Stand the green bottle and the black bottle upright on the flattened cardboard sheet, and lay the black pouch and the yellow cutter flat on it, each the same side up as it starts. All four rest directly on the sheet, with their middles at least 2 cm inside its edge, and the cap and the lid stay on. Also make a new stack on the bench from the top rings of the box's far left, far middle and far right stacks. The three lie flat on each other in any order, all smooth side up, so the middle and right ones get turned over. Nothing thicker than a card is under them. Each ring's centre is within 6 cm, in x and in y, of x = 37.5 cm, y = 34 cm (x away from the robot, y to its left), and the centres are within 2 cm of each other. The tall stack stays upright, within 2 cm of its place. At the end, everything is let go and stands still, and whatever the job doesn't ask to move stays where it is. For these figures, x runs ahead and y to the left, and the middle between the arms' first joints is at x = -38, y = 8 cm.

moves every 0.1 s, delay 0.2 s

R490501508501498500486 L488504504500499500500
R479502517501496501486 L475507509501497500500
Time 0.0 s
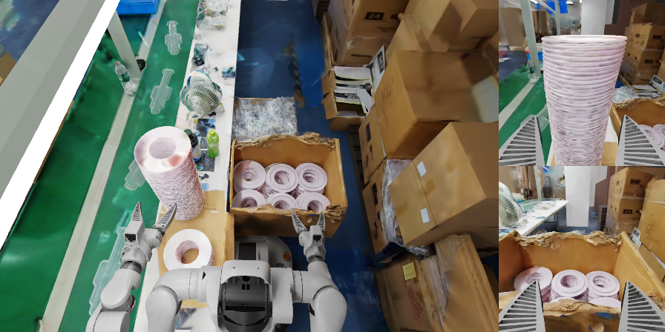C559 R570797371503537593600498497119e544755211 L422732352505535593600499495119e432743207

R467503528502494501494 L460510514501495501500
R459502535504493501500 L450513517501495501500
R454502539504491502500 L447514519502495500500
R454503540504491502500 L447514521502495500500e475509513
R453501541504491501500 L451516526502497500500e474504513
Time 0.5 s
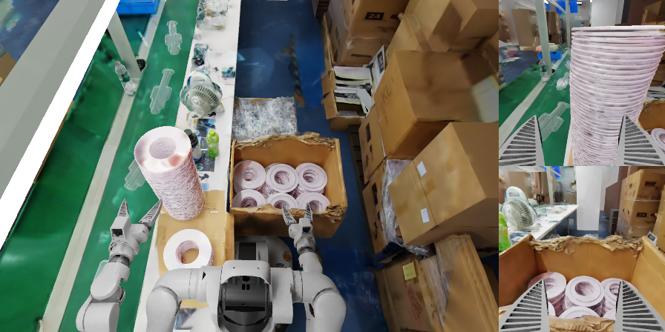C559 R555799383494534594600501507104e548767218 L404738359498535594600499502119e422747212

R453501541504491501500 L457520531
R454500542504492501500 L465522537502502498500
R453500541503492501500 L472523542502504498500
R454499541503491500500 L479525547502507497500e464499527
R454498541503491500500 L484526550502509497500e463495529
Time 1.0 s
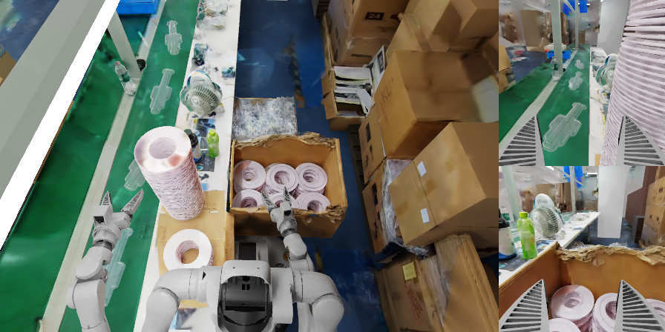C559 R531801403478528593597503522104e550785239 L381751375496534594600498505119e407753223

R453497541502492500500 L489529551502510497500
R453497541502492500500 L494528552502511496500
R453495541502492499500 L498526553502512496500
R453494541501492499500 L500526554502513497500
R453493541500492499500 L503526554502513498500
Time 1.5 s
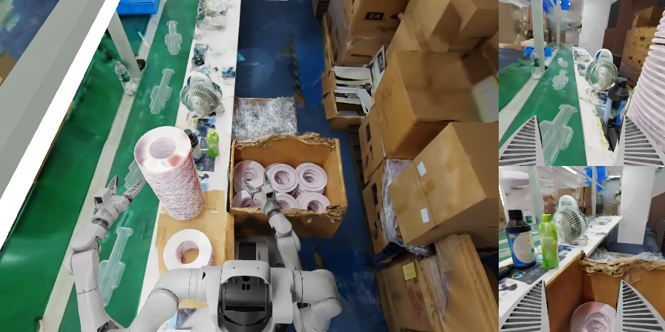C559 R507802423464525590593503537104e548795264 L376768400516531594599490487119e389752241

R452492541500492499500 L505524554502513499500
R451491540501492499500 L510522553502514501500
R452492539501492499500 L513520552502515502500
R458490534501492500500 L521516549502515504500
R464489529501493500500 L524509548504515506500
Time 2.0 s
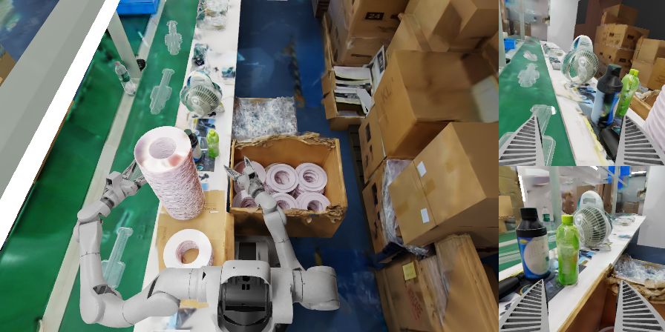C559 R483801443452527583587501550104e543795290 L384788426541530586591485462119e378750272

R474491521501496500500 L533504543504515507500
R480492514501497500500 L536499541504515508500
R489494506 L536498534504513507500
R495495502 L532496531504511505500
R497497500 L525498522503508504500
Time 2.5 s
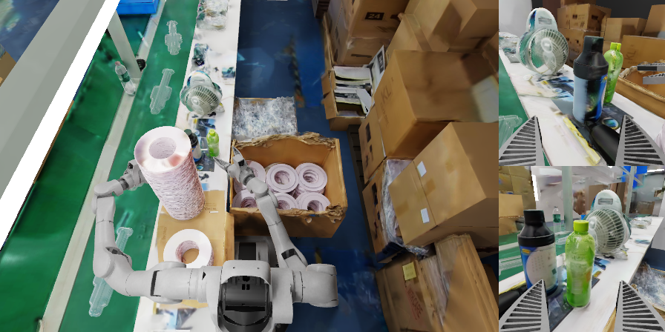C559 R470799454446527579583500556104e539791306 L403802444560537571577494437119e379749304

R497498499 L517495517503505502500
R497498499 L508498508501503501500
R497498499 L503498504e500495505
R497498499 L501498501
R497498499 L497498501
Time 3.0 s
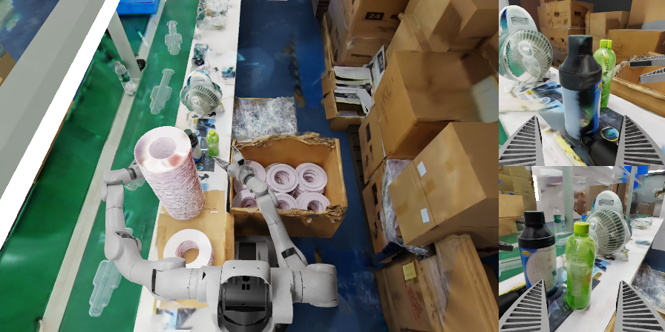C559 R470799455446527579582500557104e539791306 L413803451566538565570500429119e384749317

R497498499 L499498501
R498499500
hold
hold
hold
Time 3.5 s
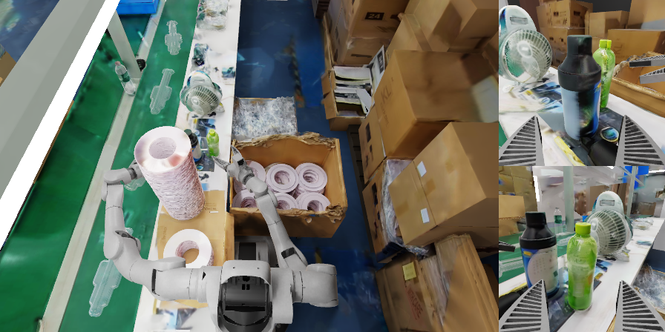C559 R469799454445527579582500557104e539791306 L412802451566538565570500429119e384748318

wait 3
L507500507500498500500
L515500514
L527502522500497500500
L534501531500496500500
L533501528
L527499526
L517498520
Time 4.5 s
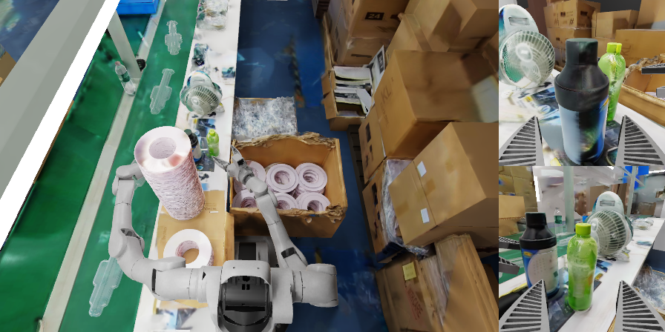C559 R469798454445527579582500557104e539791307 L423802461562538568574500433119e386751320

L512498515
L506500508499500500492
L502501503499500500492
L500502500500500500484
L501503499500500500484
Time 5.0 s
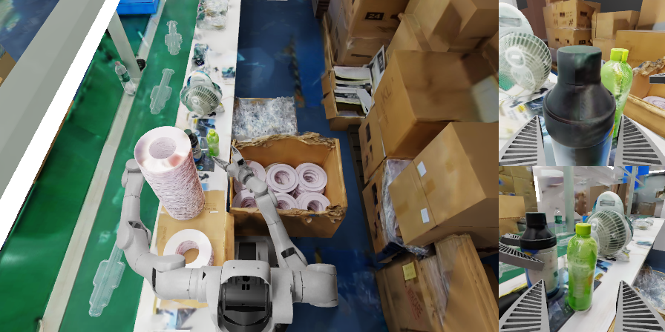C559 R469798454445527579582500557104e539791307 L430801469562538569574500433113e390751327

L501503499500500500484
L500503499499500500484
L500503499499500500492
L500503499499500500492
L500503499499500500492
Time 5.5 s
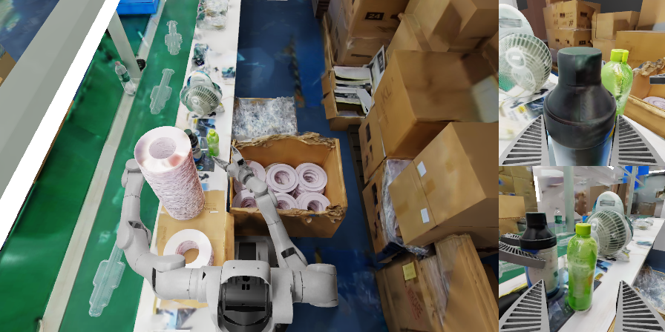C559 R469798454445527579582500557104e539791307 L430801469562537569574500433102e390751327

L500503499
L500503499
L501503499
L501503499
L500503499
L500503499
L501503499
L501503499
L500503499
L500503499
L501503499
L501503499
L500503499
L500491499
L501480499
L497475497
L493473495
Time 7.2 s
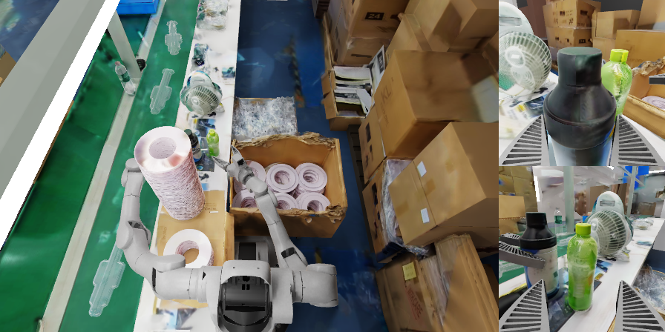C559 R469798454445527579582500557104e539791307 L430800468562539568574499433102e389750326

L480479482502499500490
L469483470
L459494460501498501490
L456498455
R493500510 L456504453500499500490
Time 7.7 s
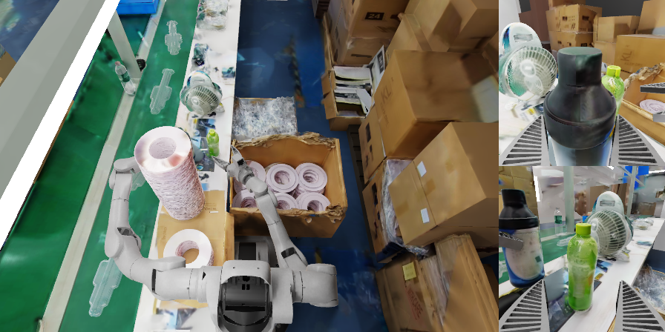C559 R469798454445527579582500557104e539790307 L420789460561537570575500434101e383747316

R485500520 L456506453500498500490
R474497534 L458507451501498501490
R468496544 L461509448
R471493540e487471541 L467511444499499500490
R478492533e492473535 L469510442e497499454
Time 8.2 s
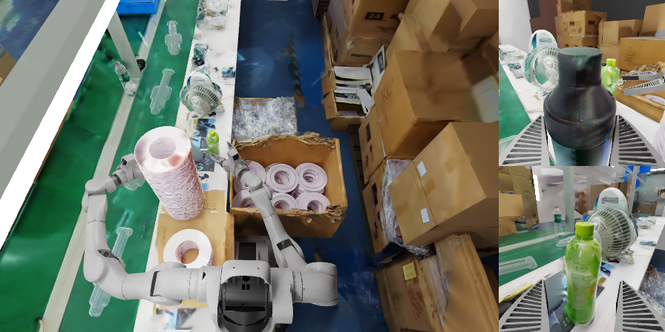C559 R461800464445527579582500557104e535785315 L397787438559535573578502437101e376742295

R490495524 L480514437498499500490
R492496515 L485515435498498500490
R496498507500500500492 L497515432
R500498503500501500492 L505515431498499499490
R501499501500501500484e508501504 L513510432498498500490e515492435
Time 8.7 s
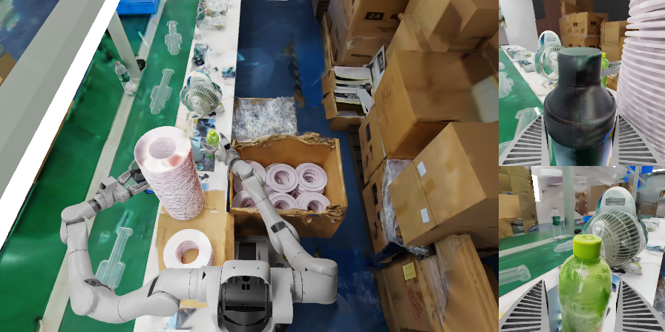C559 R453799476445527579582500558102e530775328 L383788410556534576580503440101e375741271

R501501501500500500484e510502505 L517509433497498500490e519485436
R508501505500501499484 L525507436
R506500504500501499484 L529503440498498499490
R503501501500501499484 L535499451
R503501501500501500484 L539500459499498500490
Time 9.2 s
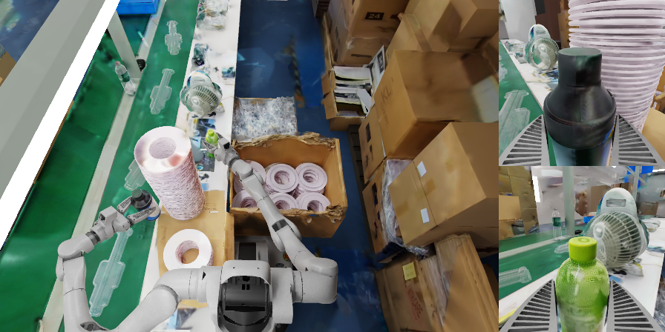C559 R452798476444527579582501558077e532775330 L390791378554537576581501441101e384738241

R503501501500500500484e507501503 L532506470e524484468
R503502501500500500492e508501504 L523512478499498500490e517489479
R505501503500501499492 L513520488
R505501503500501499492 L505522496
R503501502 L499516500
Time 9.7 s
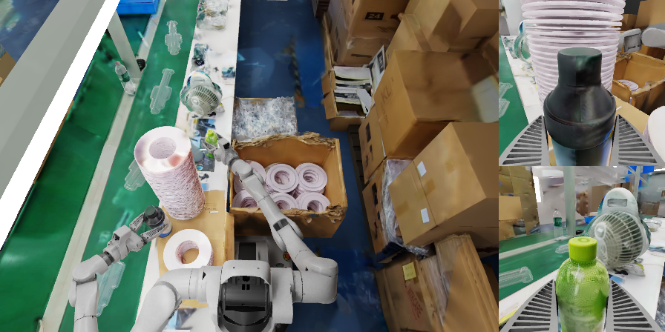C559 R452798476444526578582501558074e533775330 L406795361552538576583499444101e395734223

R503501501 L497509502
R502501501 L498503502
R502501501 L499503501
R502501501e506501502 L499503500500500501515
R502501500e506501502 L499503499500500501515
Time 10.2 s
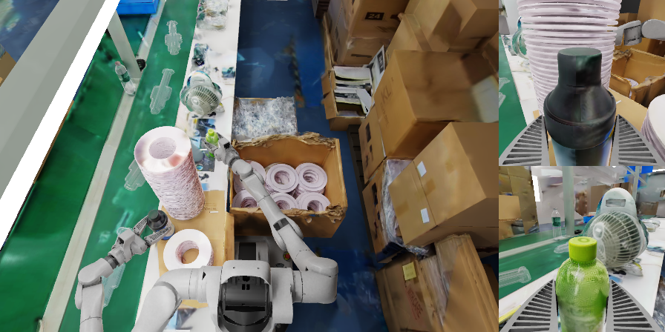C559 R452798477444527579582501558074e534775331 L406801361552538577583500444101e396737223

R505501502 L499502500500500500511
R505501502
R503501502
R503501502
R503501501
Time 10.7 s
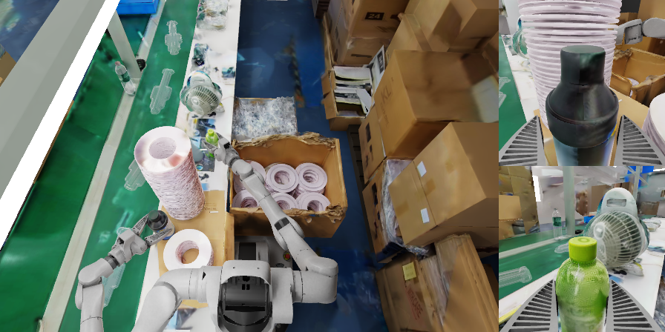C559 R452798476444527579582501558074e535775331 L406802361552538577583500444115e396737223

R503501501
R503501501
R502501501
R502501501
R503502501
R503502501
R502501501
R502501501
R502501501
R503501501
R503501501
R502501501
R502501501
R502501501
R502501501
R502501501
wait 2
R501490500 L493498488
R501478500 L485496477
R501473497 L475495470
R503476494 L471495466
R506485476500497501490 L465497480501498501500e495487501
R510492459500494501490 L461499495502497502500e486490510
R514501446500492501490 L457502517502498504500
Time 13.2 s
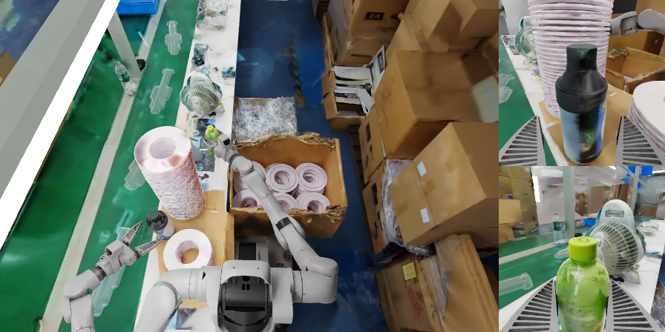C559 R453788474444526578581500558074e538777330 L396800349552538576582500443115e397735222

R516507439500491501490 L453504533503497504500
R516512437500491500490 L460503550504497504493
R516513437500491500490 L468505559503498503493e470510545
R515512436499491501490 L480505565501499502489e471505548
R513512435499492500490 L489503568500499502493
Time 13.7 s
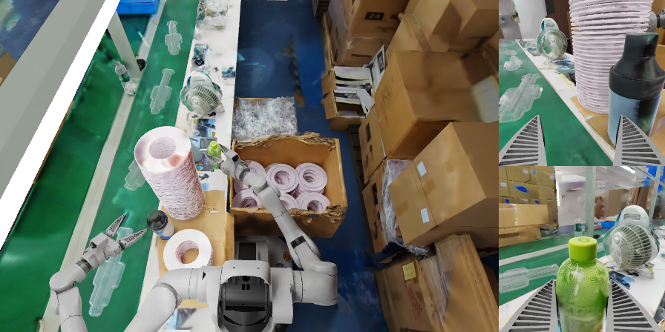C559 R458787446433524570572500569074e553789315 L376803363546537580585507448110e387738234

R509510434499492500490 L498503569500499501490
R507507433499493500490 L502503569499499501493
R504504434499494500490 L506501569498499501490
R499502433499495500490 L509499569498500500493
R495499433499497499490e508502453 L513499568498500500490
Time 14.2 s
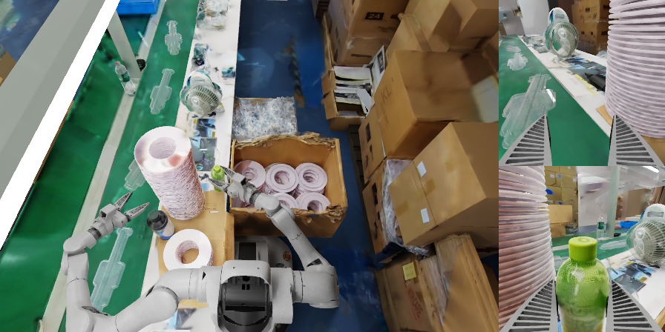C559 R463790414424524560562501578074e568796295 L374809395544541580586508449091e377741259

R492497434e504501453 L513495570498499501493
R489497436499499499490 L519493568496499502490
R490499441499499498490 L522489568495498503493
R493505454 L532486562493498503495
R495510466 L540482558492498503500
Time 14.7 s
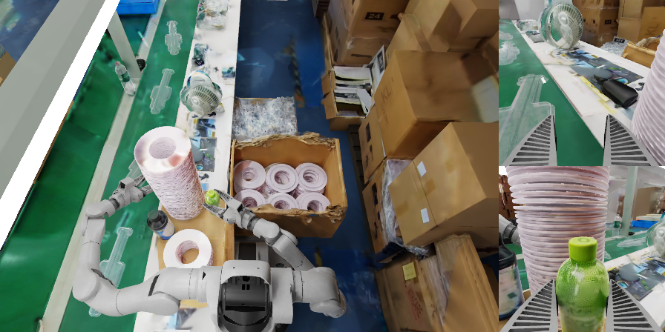C559 R458788382422525557559500581074e573796273 L385816426543549576586503449074e375740286

R498516483 L539480549493499503500e506506539
R499520493 L536478543494499503500e508510537
R501518498 L531485530496499501500
R500513498 L521486522498499500500
R499506499 L509493511
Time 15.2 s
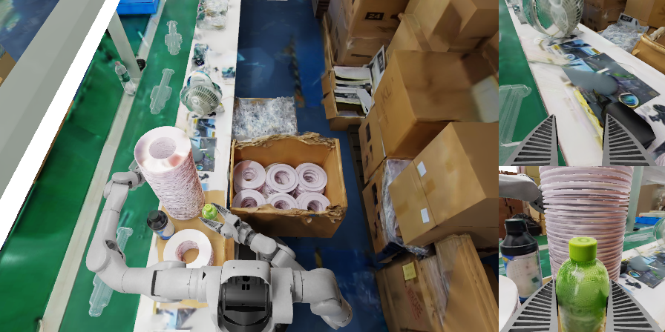C559 R456795370422527556559500581074e578793263 L403815447538564567587501451071e377740306

R499503499 L504495505
R499501499500499500525
R500501498500499500525
R500501499500500500516e496500496
Re495500496
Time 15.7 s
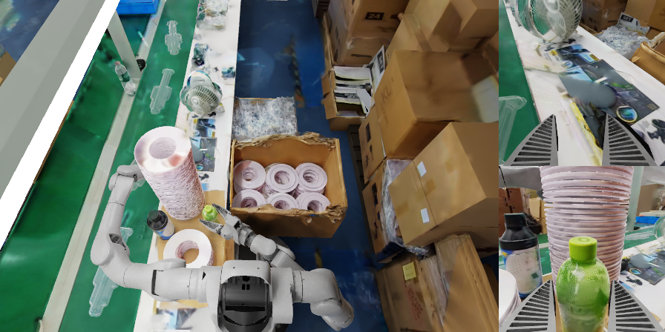C559 R456798370422527556558500581088e579793261 L407812451537565566587500451071e379740311

hold
hold
hold
hold
hold
hold
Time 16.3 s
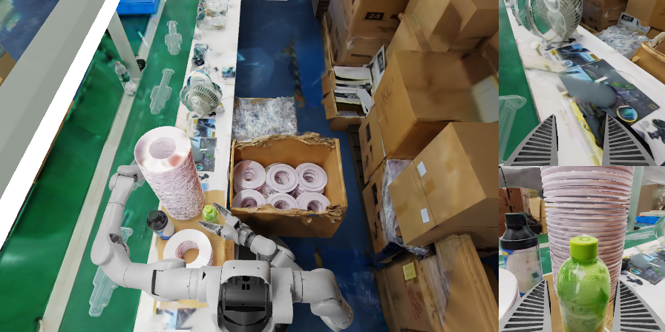C559 R456798370422526556558500581097e579792260 L407813451537565566587500451071e379741311

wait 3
R510498493
R520496486
R527495479499498500500
R531496478
R529500490498496499500
R525504502497494499500
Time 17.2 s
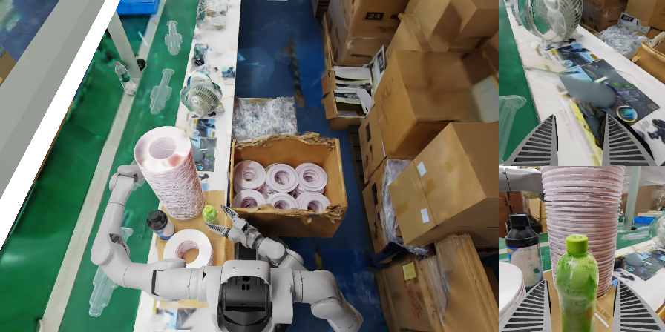C559 R466796366422527557559499581097e585789256 L407813451537565566587500451071e379741311

R523506524497492498500
R521509538496491498500
R512509554496492497495
R500509561496493496495
R487504564497495496492
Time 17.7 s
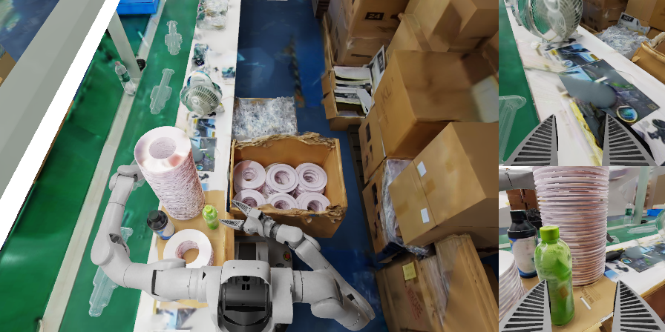C559 R478799375416532544548504588096e592787267 L407812451537565566587500451071e379741311

R480502564497496496495
R472500561496497497493
R469500561497498496495e459492570
R465499557497498495494
R461498553497498495500
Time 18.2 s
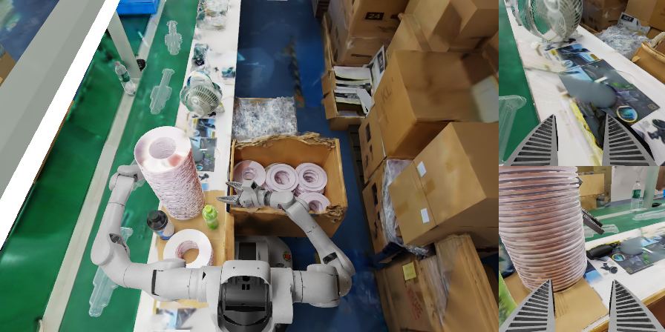C559 R470806404415541534541510591083e581789305 L407812451537565566587500451071e379741311

R457497551498499494493 L503506509500500500495
R454496548499500493495 L506512518500500500495
R448493540501500490495 L511517528501501499490
R445492534502501488500 L513518535502502499490
R449489525502500489500 L512516529502501499490
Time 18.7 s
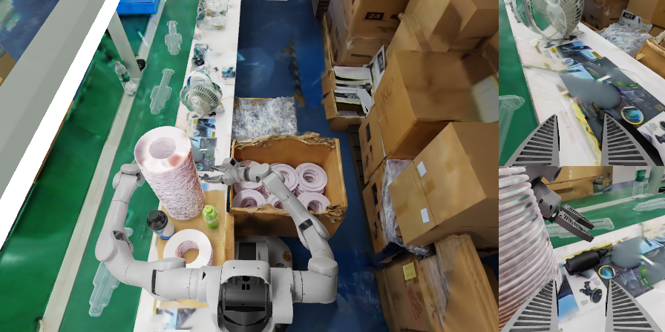C559 R450810429421553529540510591073e559778333 L408817455536566566587500451063e381743316

R456489518503500491500 L509513521502501499490
R471492512503501494500 L505515509500501499490
R481493507502500496500 L503512503500500499495
R492496504 L501507501
R496495502 L500505499
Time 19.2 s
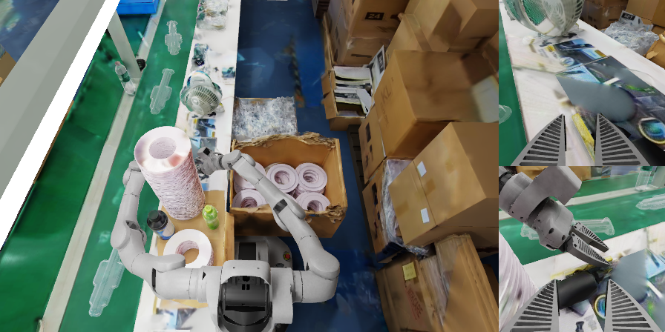C559 R430808439430565531542501591070e536761344 L411825465538564566587500450044e388747326

R499498501 L500504498
L500503498
L500503499
L499502499
L500502499
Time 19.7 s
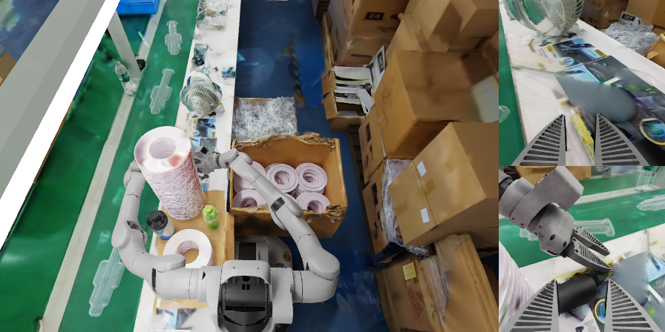C559 R429807439431565532542500591070e534758345 L412827465538564567587500450043e388748327

L500503499
L499503499
L500502499
L500502499
L500502499
L500502499
L500502499
L500502499
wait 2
L500501499
L500502499
L500502499
L500503499
L500503499
L501504499
L501504499
L500504499
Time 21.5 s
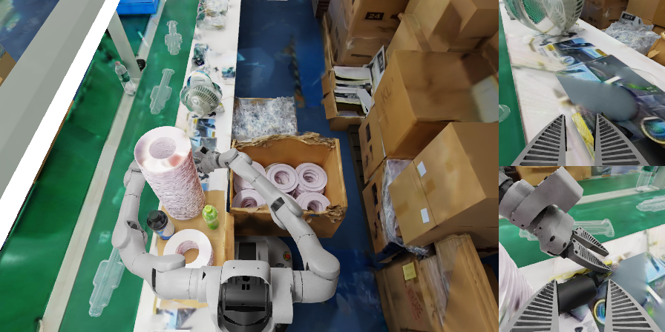C559 R429807440431565532542500591070e534758345 L411827466538564567587500450043e388748327

L500500500
hold
hold
hold
hold
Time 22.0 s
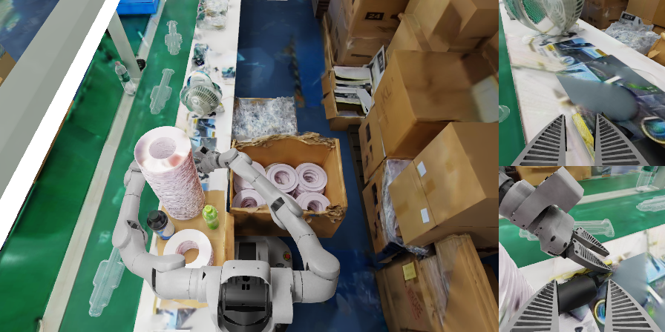C559 R429807440431565532542500591070e534758345 L412827466538564567587500450043e388748327

L500500500
L500500500500500500495
L500500500501500500495
L500500500501500500490
L500500500500500500490
L499500500500500500490
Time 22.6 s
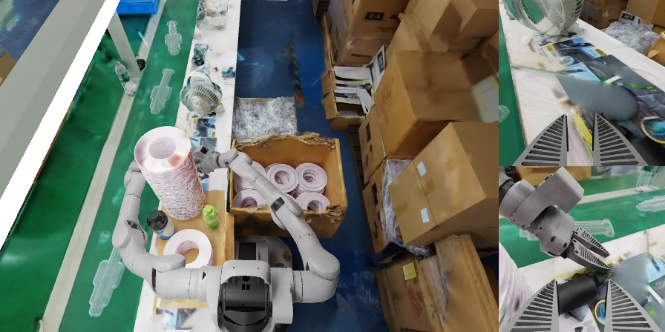C559 R429807440431565532542500591070e534758345 L412827466538564567587500450036e388748327

L498500500500500500490
L499500500500500500490
L499500500500499500490
L499500500500499500491
L499500500500500500492
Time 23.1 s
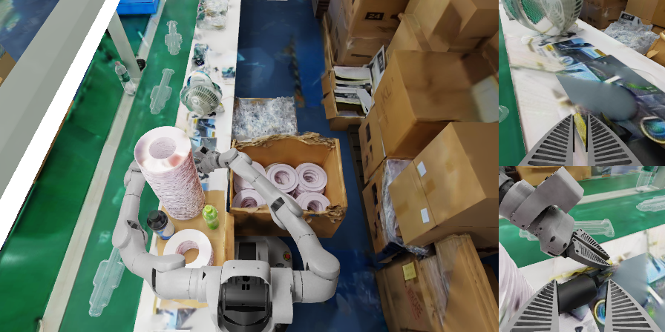C559 R429807440431565532542500591070e534758345 L412827466538564567587500450017e388748327

L499500500500500499492
L499500500500500499495
L499500500500500500505
hold
hold
